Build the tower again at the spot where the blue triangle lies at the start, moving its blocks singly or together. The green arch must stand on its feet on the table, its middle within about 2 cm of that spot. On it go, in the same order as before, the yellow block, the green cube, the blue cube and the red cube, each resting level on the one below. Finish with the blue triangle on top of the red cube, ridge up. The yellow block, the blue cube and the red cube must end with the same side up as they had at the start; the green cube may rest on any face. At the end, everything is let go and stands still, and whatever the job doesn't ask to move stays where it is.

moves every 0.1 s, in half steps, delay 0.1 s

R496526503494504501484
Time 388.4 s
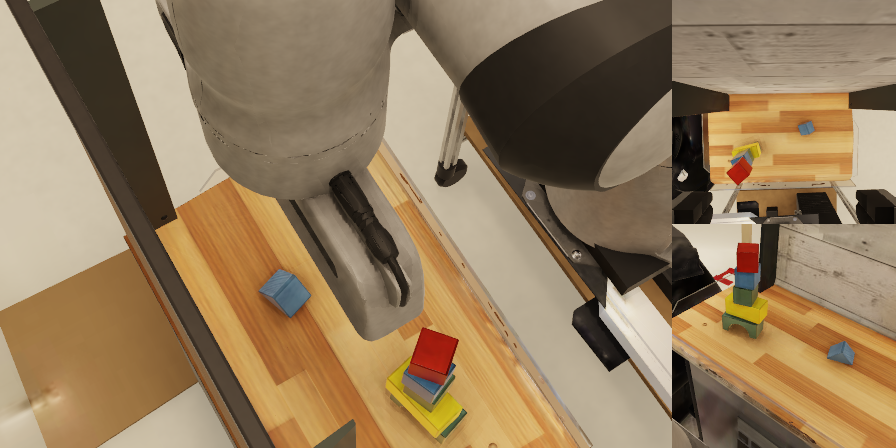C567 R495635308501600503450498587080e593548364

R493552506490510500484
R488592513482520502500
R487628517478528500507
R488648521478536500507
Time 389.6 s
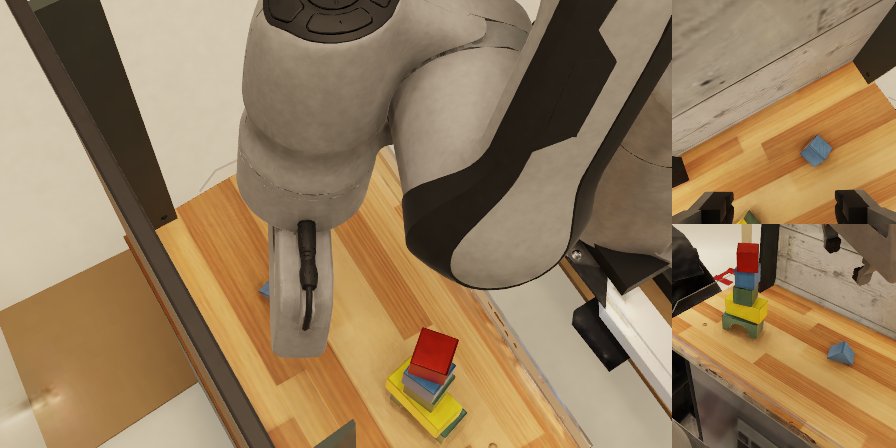C567 R490680317487598487497513599057e559541347

R493544507507516503507
R491530506505510503507
R491526506505508503507
R493530506505510503507
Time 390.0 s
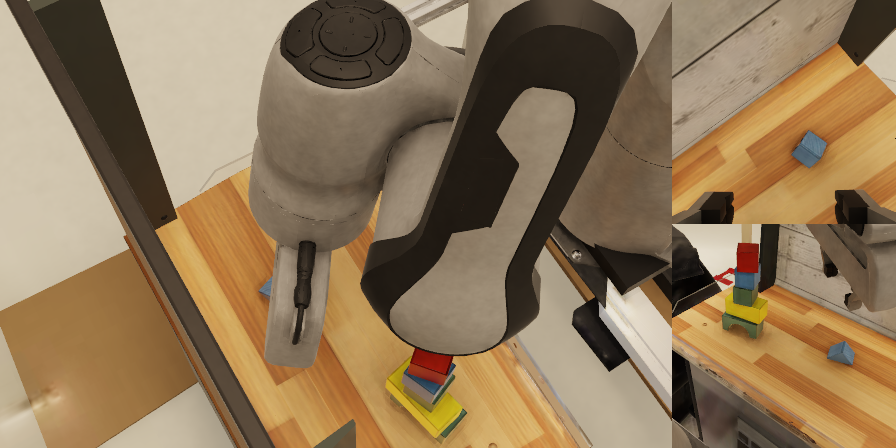C567 R491687318486599491508510599057e549543338

R493536507507512505507
R493542507509512502507
R492546510509514502507
R490548510511516502507
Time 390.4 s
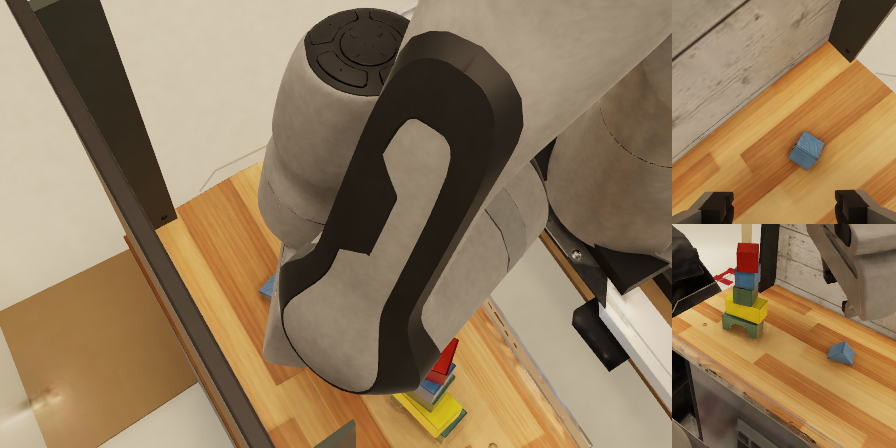C567 R491689319483598493514510599057e546546331

R490550512511516502507
R490556512513522505507
R491564516516528507507
R474580524521540512507
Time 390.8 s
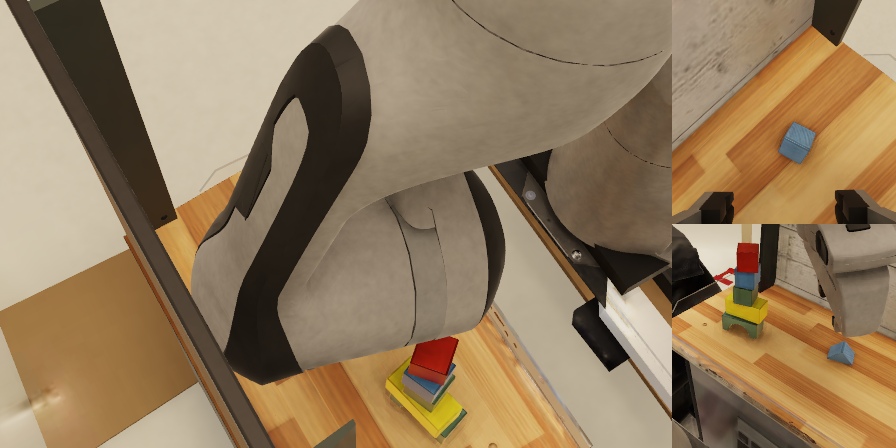C567 R495693320482598496521508597057e541549324

R500500500500500500507
R500500500500500500507
R499496494500494500507
R501496496498498500507
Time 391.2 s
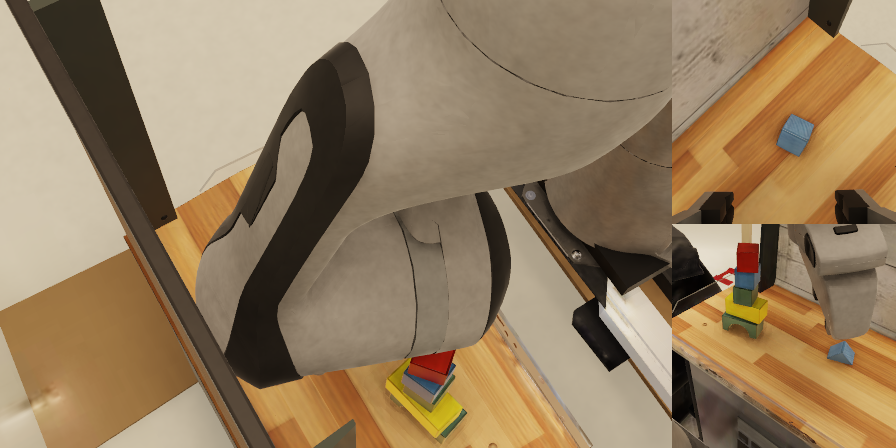C567 R496694320482598497523507597057e542549322

R501496496498498500507
R501496496498498500507
R501496496497502496507
R501496496494504493507
R506496499494508489507
R511496506493510487507
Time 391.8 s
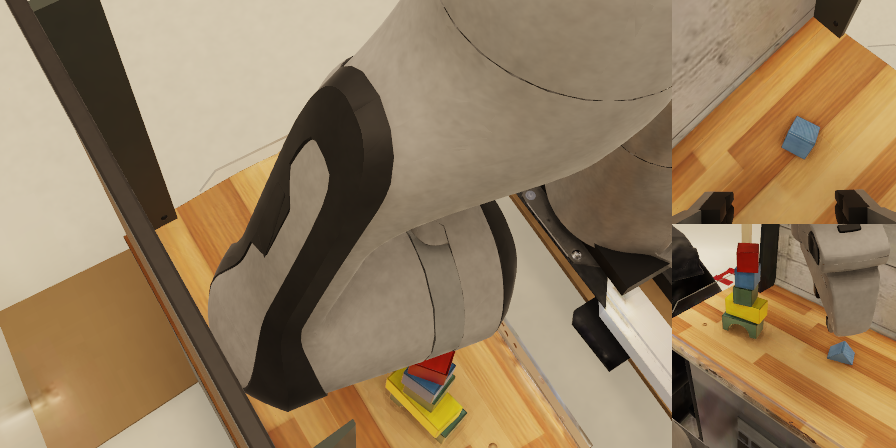C567 R495694318484599497523507597057e541549322

R516494509493510487507
R518492509495512487507
R518492509498510488507
R516492509498512488507
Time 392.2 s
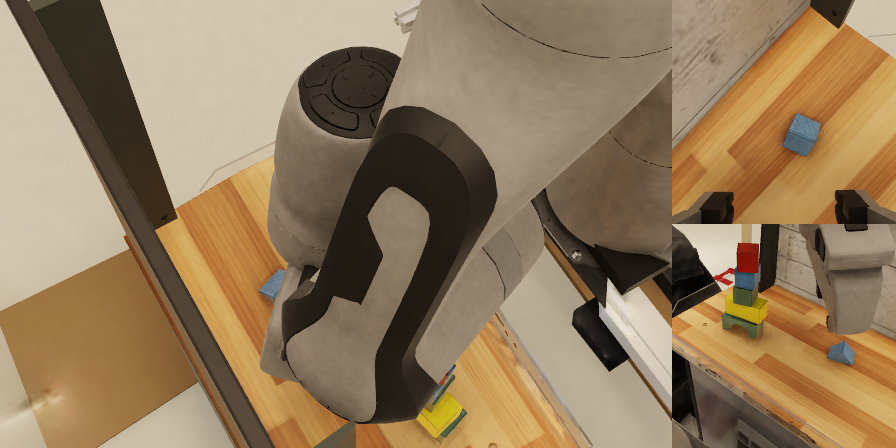C567 R495695318489599496528507596057e542548326

R516492509500510490507
R514492507502510491507
R513494505505510495507
R515496503507510496507
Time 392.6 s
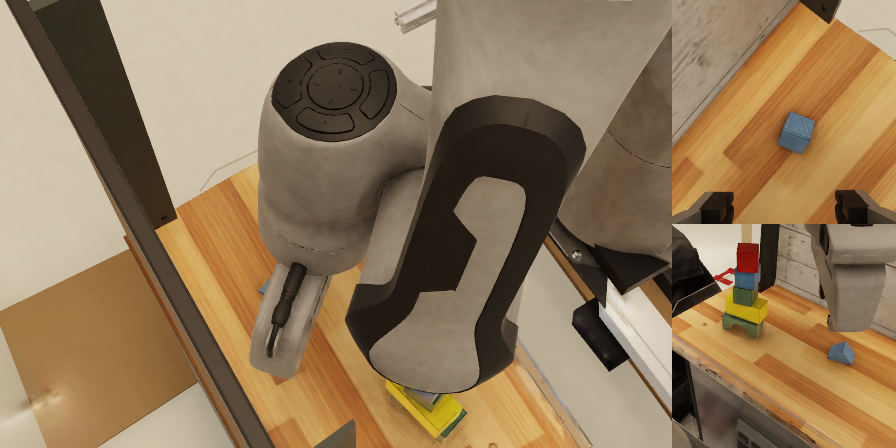C567 R494694319493600498532504595057e544546329

R513498503508510498507
R511500504508508500507
R507504505509508502507
R504510507509508504507
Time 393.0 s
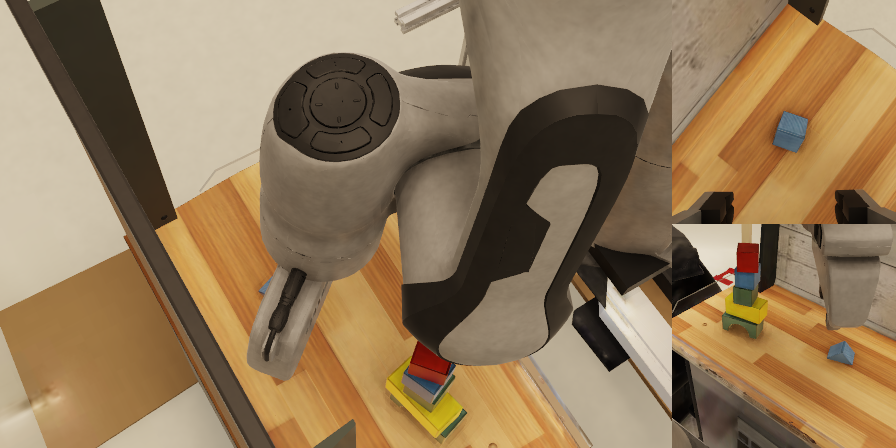C567 R495694319493600502536500593057e546546329

R497516513510508508507
R490522520513508512507
R487532527513508516507
R486540531514508518507
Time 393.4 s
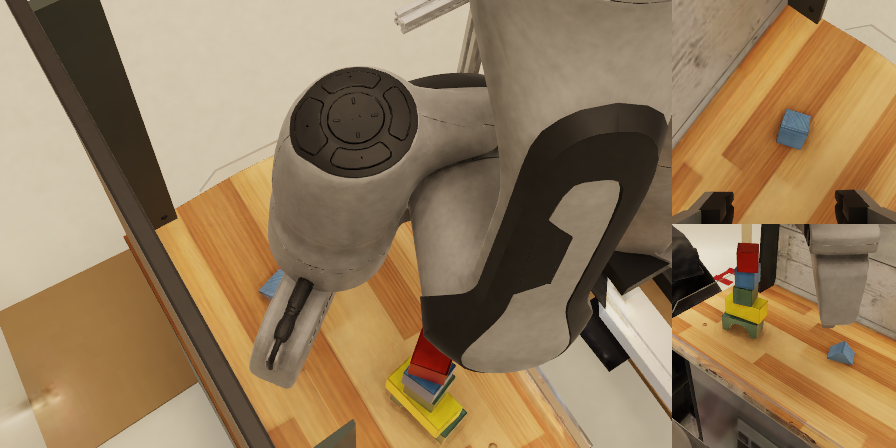C567 R495694318490599503539501592057e545547327

R486548533514508518507
R486554533511508516507
R486560529511508516507
R485562528509508514507
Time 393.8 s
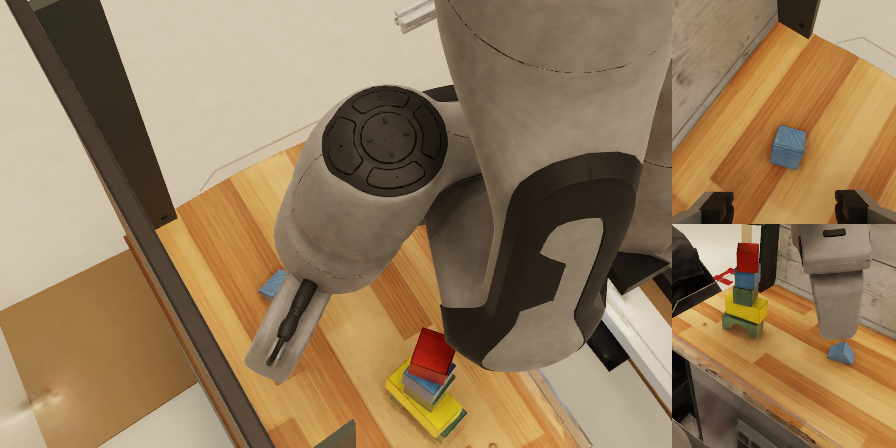C567 R493698321481598508542501591057e538551322

R488552521508506511507e419560455
R491540514505504505507e439546470
R489528508504504501507
R488518511504502501507
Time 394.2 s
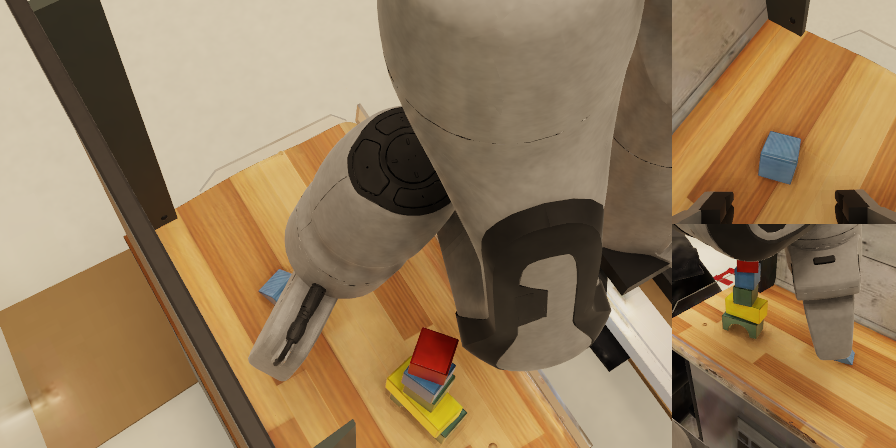C567 R493703322476597510543502590057e530556317

R487512509505502503507
R490512510504502501507
R492512510504502501507
R494510509504500501507
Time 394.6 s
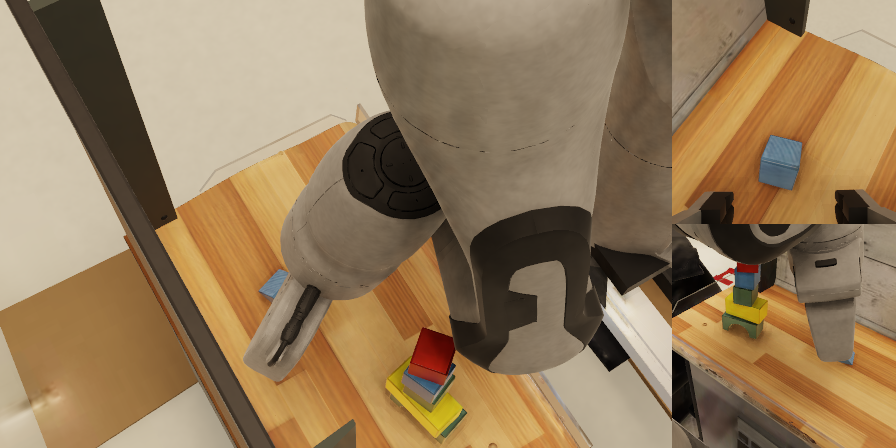C567 R492704323476597510544502590057e529557316

R495508507502498502507
R499504504502498502507
R500500502500500500507
R500498500500500500507
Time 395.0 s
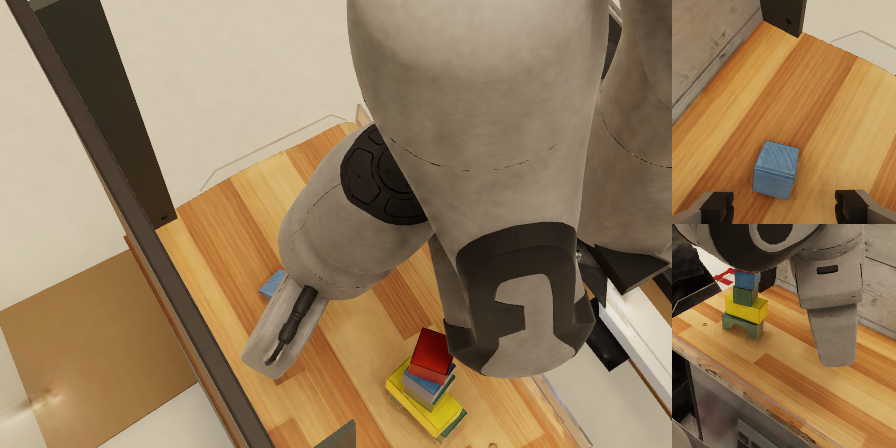C567 R492706324475596512544500590057e527559315

R500496498500500500507
R500494498500500500507
R502496498500500500507
R502496498498500500507
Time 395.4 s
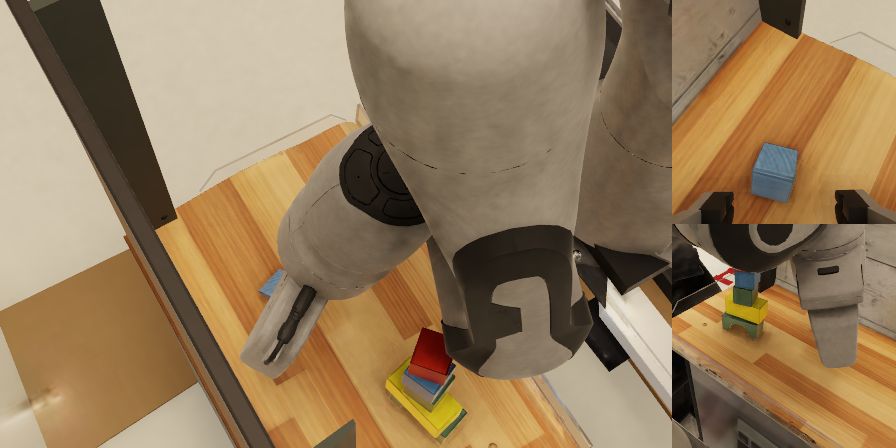C567 R491706324475596512544500590057e526560314

R504496497498500498507
R504496497498500498507
R502496498498500498507
R502496498498500500507
R502496500494500489518
R503498504490500480518
R501496506484500471514
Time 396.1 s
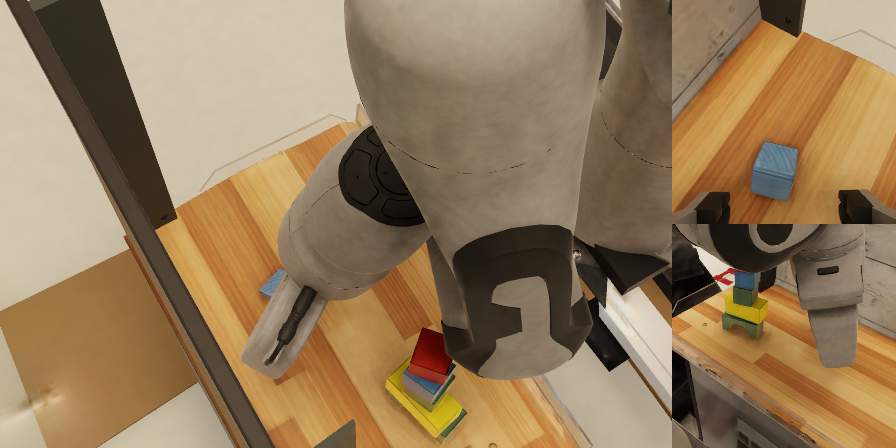C567 R492706324477597512544499590065e526559316

R496492509481500469506
R492502510485500478506
R491516508491500487506
R495528503497498495506
